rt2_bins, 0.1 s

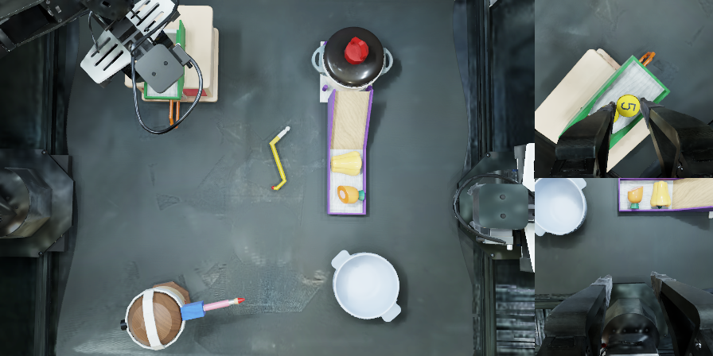R -5 -296 253, -1 34 -94, 100 0 -1, 36. L 215 174 176, -17 -18 -97, -70 71 -1, 24. Camera -3 1 854, 6 -1 -100, 0 -100 1

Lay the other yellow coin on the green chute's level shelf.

0 128 128 128 128 128 128 107 128 127 128 129 128 127 255
